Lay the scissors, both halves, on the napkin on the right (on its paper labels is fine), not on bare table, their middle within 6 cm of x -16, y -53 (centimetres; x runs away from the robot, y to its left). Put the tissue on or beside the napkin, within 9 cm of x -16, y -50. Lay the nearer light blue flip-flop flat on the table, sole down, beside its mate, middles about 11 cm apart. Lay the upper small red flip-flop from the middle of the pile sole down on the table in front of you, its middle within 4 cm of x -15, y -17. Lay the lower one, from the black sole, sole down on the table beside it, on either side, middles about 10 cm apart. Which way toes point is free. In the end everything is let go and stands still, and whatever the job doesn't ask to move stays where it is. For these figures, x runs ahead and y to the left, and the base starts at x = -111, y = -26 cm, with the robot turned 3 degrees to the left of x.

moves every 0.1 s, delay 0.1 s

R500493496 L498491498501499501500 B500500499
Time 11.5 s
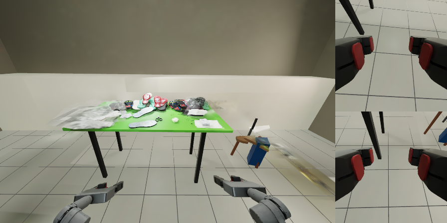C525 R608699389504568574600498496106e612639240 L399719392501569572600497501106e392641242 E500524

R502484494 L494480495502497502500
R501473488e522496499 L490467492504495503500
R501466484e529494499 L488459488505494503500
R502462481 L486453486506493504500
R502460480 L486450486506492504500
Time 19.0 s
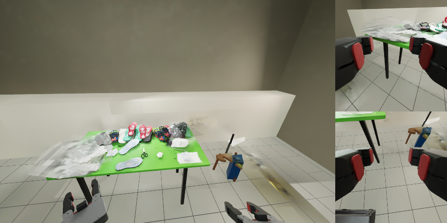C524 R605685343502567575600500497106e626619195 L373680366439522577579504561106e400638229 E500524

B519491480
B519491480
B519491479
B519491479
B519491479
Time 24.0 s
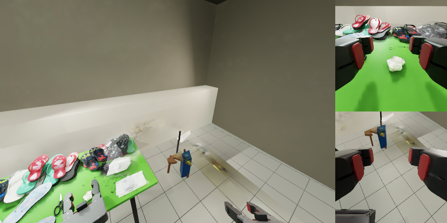C524 R603687341502567575600500497106e624622193 L371682364440522577579504561106e397640227 E500524

hold
hold
hold
hold
E678595
E678595
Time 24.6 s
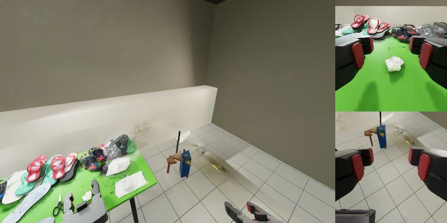C524 R603687341502567575600500498106e624622193 L370682363439522577579504561106e397640227 E511530

E636553
E565512
E516501
hold
hold
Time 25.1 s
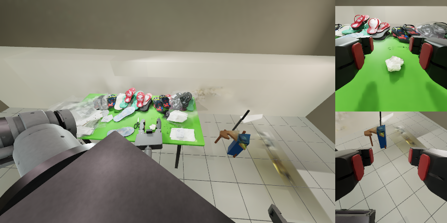C543 R646684262544567561581500441106e580619129 L467680412493522597600504506106e413637285 E535543

L501501500
L501503499
L501503499
L501504499
L501503500
L501503500
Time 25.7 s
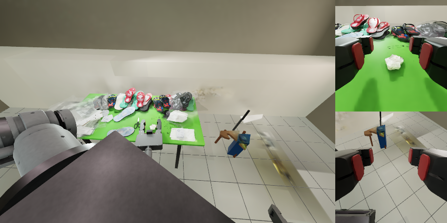C543 R646684262544567561581500441106e580619128 L468681412494522597600505505106e413638286 E535543

L501503499e501501508
L501503499e500501509
L500503500
L500504500
L501504499
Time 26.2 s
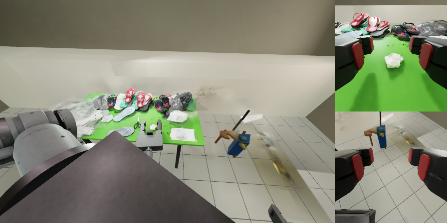C543 R646684262544567561581500441106e580619128 L468683412494522597600505506106e413638288 E535543

L501503499
L501503500
L501502500
L501502500
L501503499
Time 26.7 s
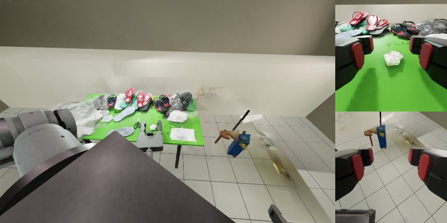C543 R646684262544567561581500441106e580619128 L469685412494522597600505505106e414638289 E535543

L501504499
L500503500e501500508
L500503500501500499500e501500508
L500503500
L501503499
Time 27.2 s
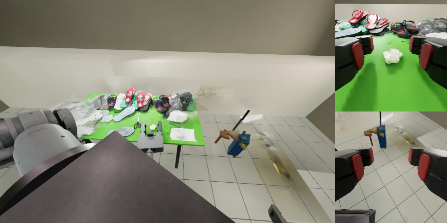C543 R646684262544567561581500441106e580619128 L469687411494521598600504505106e415638290 E535543

L501503499
L501503500
L501504500
L501502500
L500502500
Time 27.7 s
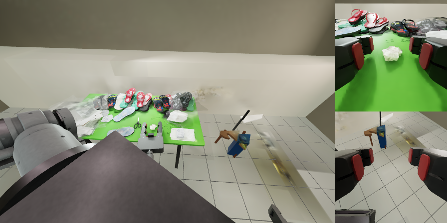C543 R646684262544567561581500441106e580619128 L470689411494521598600504505106e416638291 E535543

L500503500
L500504500
L500503500e501500507
L500503500e501500507
L500503500
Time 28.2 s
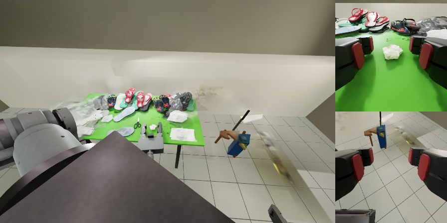C543 R646684262544567561581500441106e580619128 L470691411494521598600504506106e416638292 E535543

L499502500
L500502500
L500502500
L500502500
L500502500
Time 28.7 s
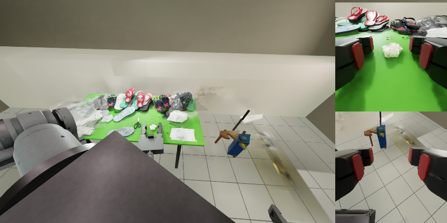C543 R646684262544567561581500441106e580619128 L470692411494521598600504505106e417638293 E535543

hold
L500502500
L500502500
L500502500
hold
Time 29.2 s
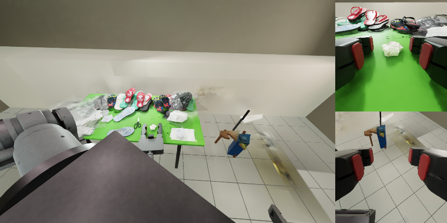C543 R646684262544567561581500441106e580619128 L470693411494520598600504505106e417638294 E535543

L500502500
L500503500e502500507
L500502500500499501500e504500507
L499502500499498502500
L501503500499498502500
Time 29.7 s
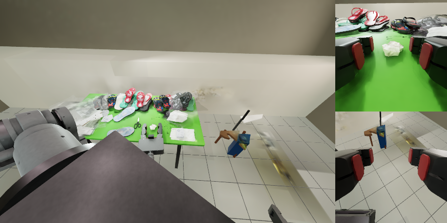C543 R646684262544567560581500441106e580619128 L469693411492520598600505507106e419639295 E535543

L500504500500500501500
L500500500500500500500
L500500500
hold
hold
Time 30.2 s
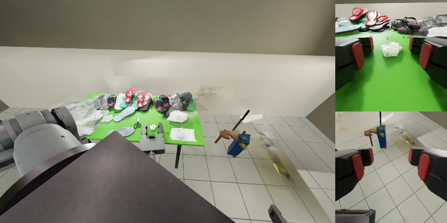C543 R646684262544567560581500441106e580619128 L470693412492520598600505508106e421639295 E535543

hold
L499501500500500500460
L498501500500500500460
L500500500500500500460 B500500500
L500500500500500500460
L499501500500500500460
L499501500500500500478
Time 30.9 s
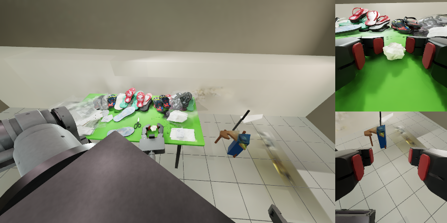C543 R646684262544567560581500441106e580619128 L470693412491520598600505508014e421639295 E535543

hold
Re508498497
Re508498497
hold
hold
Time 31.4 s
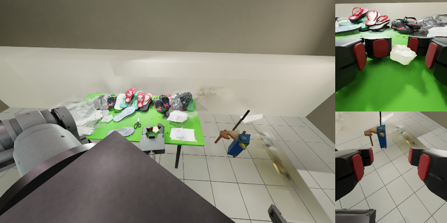C543 R646685262543567561581501441106e582619128 L470693412491520598600505508003e421639295 E535543

hold
hold
hold
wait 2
L500492500
L500485500
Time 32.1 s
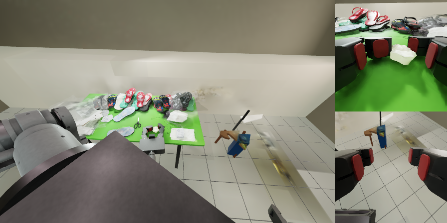C543 R646685262544567560581501441106e582619128 L470692412491520598600504508003e420639295 E535543

L500472500
L500462499
L499476500
L499494500
hold
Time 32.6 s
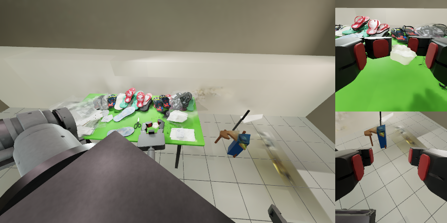C543 R646685262544567560581501441106e582619128 L470680412491520598600504508003e417639294 E535543

hold
hold
L525503493498502497498e510500502
L581503476494508489498e532501506
L622498462491513483498e547499508
L604489466494511485498e540497507
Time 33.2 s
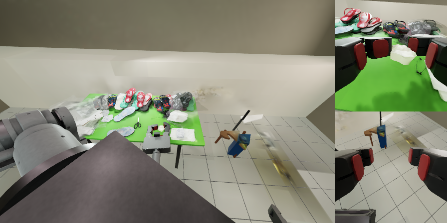C543 R646685262544567560581501441106e582619128 L498682403505528596600492497003e423639295 E535543

L547492484497505493498e520498504
L509498497
hold
hold
hold
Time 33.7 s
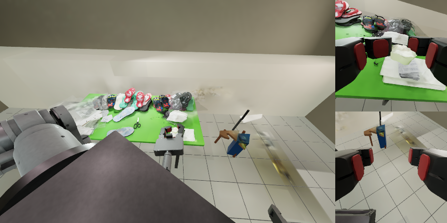C543 R646685262544567560581501441106e582619128 L511679399511529595599485493003e431638296 E535543

L497504502
L494509504
L492512504
L495509502
L497509502
L497511502501499500498
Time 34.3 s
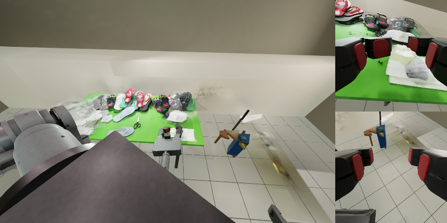C543 R646685262544567560581501441106e582619128 L508684400511529595599485493003e430638297 E535543

L498508501e503499496
L499505500e500500495
L501501500500501500528
L501500500500501500528
L500500499500500500540
